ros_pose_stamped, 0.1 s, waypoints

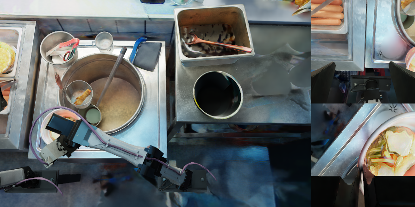R 146 127 200, -22 48 -85, 73 66 18, 4. L 274 391 321, 49 2 -87, 3 -100 -1, 87. Camera 27 -159 1207, 27 -4 -96, 0 -100 5
right_pose: {position: {x: 0.1464, y: 0.1270, z: 0.1999}, orientation: {x: -0.369, y: -0.889, z: -0.186, w: 0.199}}
right_gripper: {position: 0.0043}
left_pose: {position: {x: 0.2739, y: 0.3913, z: 0.3214}, orientation: {x: -0.967, y: -0.016, z: -0.253, w: 0.007}}
left_gripper: {position: 0.0870}

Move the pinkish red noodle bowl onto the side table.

right_pose: {position: {x: 0.1973, y: 0.0456, z: 0.2690}, orientation: {x: -0.445, y: -0.848, z: -0.225, w: 0.180}}
right_gripper: {position: 0.0000}
left_pose: {position: {x: 0.2738, y: 0.3913, z: 0.3214}, orientation: {x: -0.967, y: -0.016, z: -0.253, w: 0.007}}
